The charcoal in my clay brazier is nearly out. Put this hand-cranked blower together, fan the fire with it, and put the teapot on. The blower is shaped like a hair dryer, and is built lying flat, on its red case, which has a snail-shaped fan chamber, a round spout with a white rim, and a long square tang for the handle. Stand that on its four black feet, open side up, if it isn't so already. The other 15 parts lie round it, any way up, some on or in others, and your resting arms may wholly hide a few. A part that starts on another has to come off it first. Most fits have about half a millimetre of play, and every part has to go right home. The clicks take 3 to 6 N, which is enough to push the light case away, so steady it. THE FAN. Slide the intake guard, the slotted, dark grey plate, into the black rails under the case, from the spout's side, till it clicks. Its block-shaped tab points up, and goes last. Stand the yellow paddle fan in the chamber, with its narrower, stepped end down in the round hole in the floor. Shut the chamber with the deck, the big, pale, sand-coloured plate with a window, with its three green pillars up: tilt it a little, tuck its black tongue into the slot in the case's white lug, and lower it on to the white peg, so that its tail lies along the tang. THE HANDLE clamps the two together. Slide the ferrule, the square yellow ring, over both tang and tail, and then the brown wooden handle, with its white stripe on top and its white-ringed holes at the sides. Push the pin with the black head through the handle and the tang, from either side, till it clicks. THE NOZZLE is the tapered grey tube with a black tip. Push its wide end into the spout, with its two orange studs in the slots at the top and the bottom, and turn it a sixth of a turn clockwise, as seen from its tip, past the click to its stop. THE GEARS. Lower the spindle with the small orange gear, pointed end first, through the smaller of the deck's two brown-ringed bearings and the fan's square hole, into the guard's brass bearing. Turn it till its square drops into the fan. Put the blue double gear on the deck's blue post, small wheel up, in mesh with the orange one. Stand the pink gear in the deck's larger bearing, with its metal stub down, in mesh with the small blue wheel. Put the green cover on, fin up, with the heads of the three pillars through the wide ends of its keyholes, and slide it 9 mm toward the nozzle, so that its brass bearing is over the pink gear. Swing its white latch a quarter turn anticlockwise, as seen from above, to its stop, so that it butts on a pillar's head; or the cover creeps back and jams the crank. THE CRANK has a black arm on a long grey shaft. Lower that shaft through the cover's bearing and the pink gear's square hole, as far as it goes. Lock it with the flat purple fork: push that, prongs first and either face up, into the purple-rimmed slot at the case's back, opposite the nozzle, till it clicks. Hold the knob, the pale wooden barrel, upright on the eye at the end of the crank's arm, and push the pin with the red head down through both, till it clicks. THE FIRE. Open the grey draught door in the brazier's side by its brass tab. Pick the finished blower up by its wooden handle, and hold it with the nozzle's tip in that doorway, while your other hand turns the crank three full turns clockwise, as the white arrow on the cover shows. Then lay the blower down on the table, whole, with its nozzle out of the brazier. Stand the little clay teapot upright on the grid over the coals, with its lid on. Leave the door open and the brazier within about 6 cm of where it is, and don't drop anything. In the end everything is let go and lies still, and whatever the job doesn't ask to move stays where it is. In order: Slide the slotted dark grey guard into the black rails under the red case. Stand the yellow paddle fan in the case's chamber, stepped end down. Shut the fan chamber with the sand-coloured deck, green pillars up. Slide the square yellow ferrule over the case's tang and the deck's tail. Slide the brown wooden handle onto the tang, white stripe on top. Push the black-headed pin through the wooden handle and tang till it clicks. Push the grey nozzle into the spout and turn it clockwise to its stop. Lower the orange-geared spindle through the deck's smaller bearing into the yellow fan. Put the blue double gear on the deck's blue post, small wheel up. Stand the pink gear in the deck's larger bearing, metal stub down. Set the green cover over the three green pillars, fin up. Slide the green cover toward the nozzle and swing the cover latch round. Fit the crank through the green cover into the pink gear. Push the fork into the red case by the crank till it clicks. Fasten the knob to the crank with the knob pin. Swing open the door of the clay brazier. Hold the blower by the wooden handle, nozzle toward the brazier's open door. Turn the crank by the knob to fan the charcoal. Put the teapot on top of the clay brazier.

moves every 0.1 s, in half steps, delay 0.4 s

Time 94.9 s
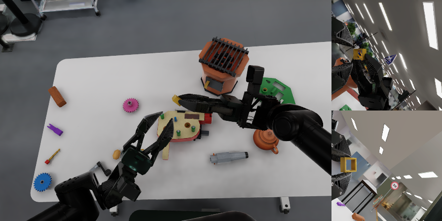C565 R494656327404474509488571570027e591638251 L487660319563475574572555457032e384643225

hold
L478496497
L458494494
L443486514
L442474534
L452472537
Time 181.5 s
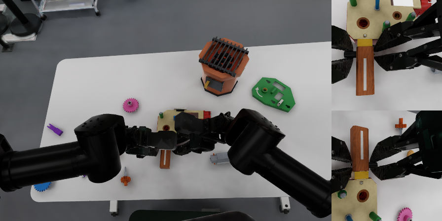C565 R487709310436577506510501600010e582649244 L475710312524595517489520403013e393620266

L509498497
L509498497
L509498497
L509498497
L509498497
L509498497
L509498497
L509498497
L509498497
L509498497
L509498497
L509498497
L509498497
L509498497
L509498497
L509498497
L509498497
L509498497
L509498497
L509498497
L502498498
L496498497
L490498498
L488500498
L486500500
R504504503 L484500502
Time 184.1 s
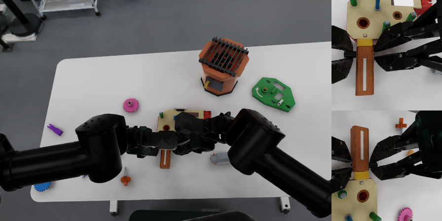C565 R487709310436577506510500600010e582649244 L475710312524595517489520403013e393620266

R504504503 L481498503
R502502500 L479498503
R502502500 L479498503
L481500503
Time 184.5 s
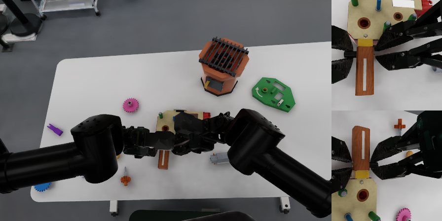C565 R486709310436577506509500600010e582649244 L473710311525595517488520403013e390619264

L481500503
L481498505
L479500505
L479500503
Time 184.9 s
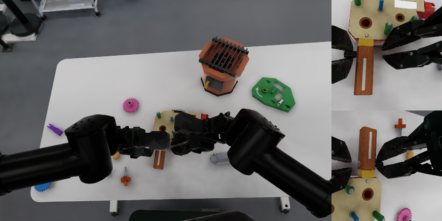C565 R486709310436577506510501600010e582649244 L470710311525595517488520403013e388618262

L481500503
L488500502
L493500503
L493500503
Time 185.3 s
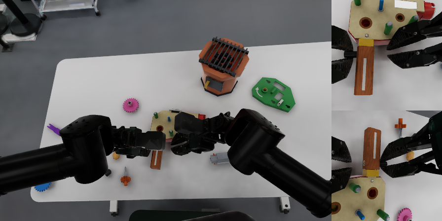C565 R487709310436577506510501600010e582649244 L467710311526595517488520403013e387617261

L493500503
L494500501
L496500501
hold
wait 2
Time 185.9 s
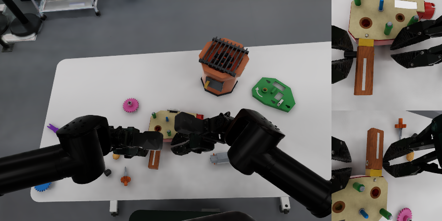C565 R487709310436577506510501600010e582649244 L466710312525595517488520403013e386617260

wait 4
R508488499
R516478498
R529460498
R535446499
R524460504
R507482505
hold
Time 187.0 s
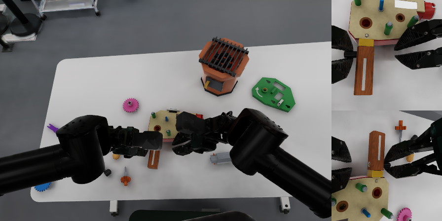C565 R489706309436577505509501600010e584648244 L465710312525595517488520403013e386617260

hold
L498474502508500503490
L495450503515502506490
L495430505522504503490
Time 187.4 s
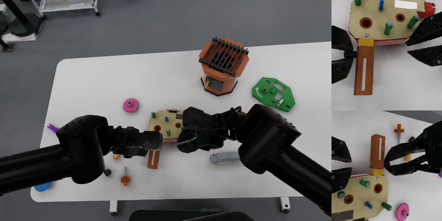C565 R492701310436577506510500600010e587647244 L465710312525595517488520403012e385616260

L487426506524506504490
L485442504520504503490
L472480508520504503490
L451512513523504506490
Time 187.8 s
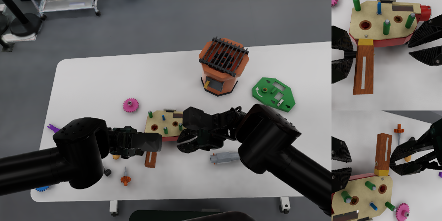C565 R492701309436577506509500600010e587647244 L463702312522594525487528405012e384614259

L457520503516502504490
L485540494512502504490
L506554499518504503490
R505476497502502500500 L518560491510502502490
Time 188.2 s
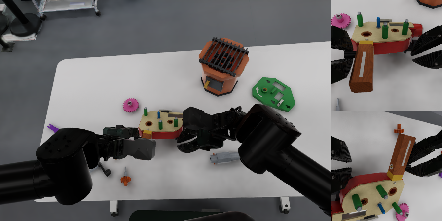C565 R492701309436577506509501600010e587647244 L458696315520590538484541410012e380611255

R509456495 L523548485502502502490
R506462499502502500500 L523522495
R492494501502504500500 L512506498
R480516499 L505504497
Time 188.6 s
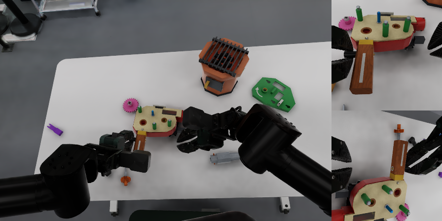C565 R492699309436577506510501599010e588647244 L454705315517586548482551416012e378614252

R474522496498504500500 L504502499
R479520495 L505502497
R483516495 L505502497
R488516496500502500500 L507502497
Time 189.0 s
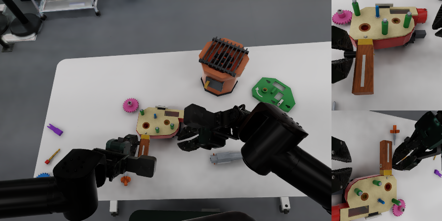C565 R492695309436576509512499599010e588646244 L456708315517586549481552416012e381617253

R488514498 L504502499
R486514496 L504502499
R486514498500502500500
R490512496
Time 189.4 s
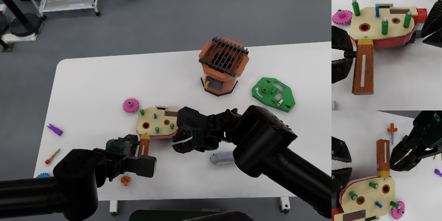C565 R488698309436577509514500599010e585648244 L456708315517586549481552416012e381617253

R495508495
R498506498
R498504500
R498504498
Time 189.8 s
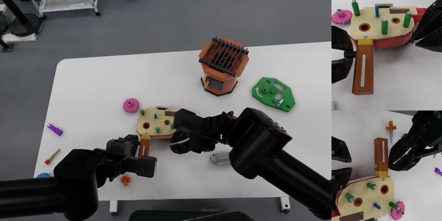C565 R486700309436576510515500599010e583649244 L456708315517586549481552416012e381617253

hold
hold
hold
hold
R485484506501498504500 L476482500
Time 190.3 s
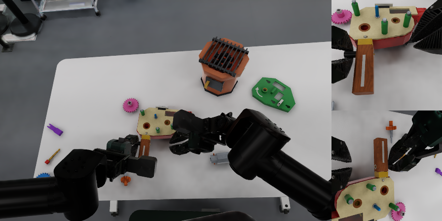C565 R486700309436577510515500599010e582650244 L456708315517586549481551416012e380617253

R474472510503498507500 L457466502
R478474511503498505500 L456466507
R482490509 L468468511
R483504507502498502500 L470472508
R481510503 L469474507
R487510504 L475478506
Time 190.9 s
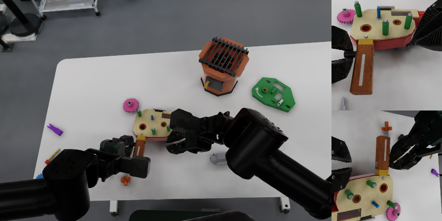C565 R482697310434575510514499599010e581650244 L451704314517586548481551416012e376613249

R488506502 L481480505
R491504503 L483482505
R493502505502500502500 L485484506
R493502505 L485484508
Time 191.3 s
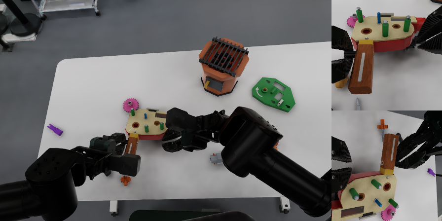C565 R479698310434574510513498599010e579650245 L446701315517586548481551416012e373609245

R493504503 L485484508
R491504503 L487484508
R496502501 L491488507
L497490508
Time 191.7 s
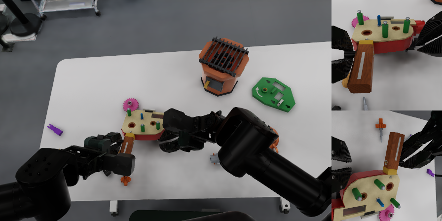C565 R477699311433574510513498599010e578651245 L443699315517586548481550416012e371607242

L497490508
L497492508
L499492506
L499492506
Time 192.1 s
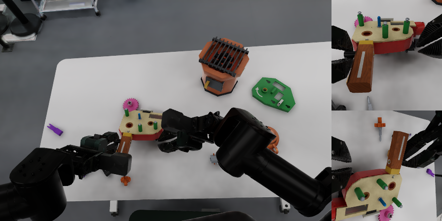C565 R476700311433573511513498599010e577651245 L442698315517586548481550416012e370606240

L499494506
L497496504
hold
hold
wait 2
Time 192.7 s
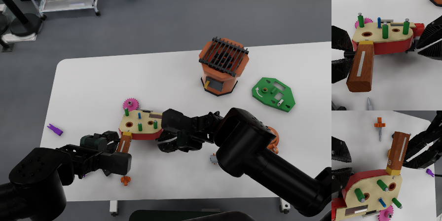C565 R476700311433573511513498599010e577651245 L442697315517586548481551416012e370606240

R488514502
R477524505
R478522501
R482518499
R484516502
R484516500
